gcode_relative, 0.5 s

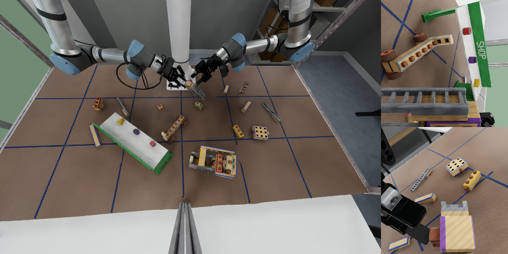R 312 26 265, 13 79 -60, 78 -45 -42, 31. L 314 82 292, 39 -77 -51, 20 -47 86, 78. Camera 857 1 809, -41 7 -91, 6 100 5

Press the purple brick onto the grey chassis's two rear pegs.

T1 G91 G1 X0.2 Y0.0 Z-0.4 A0.0 B0.0 C0.0 S0.0
T2 G91 G1 X3.0 Y-5.9 Z-3.9 A0.0 B0.0 C0.0 S78.3
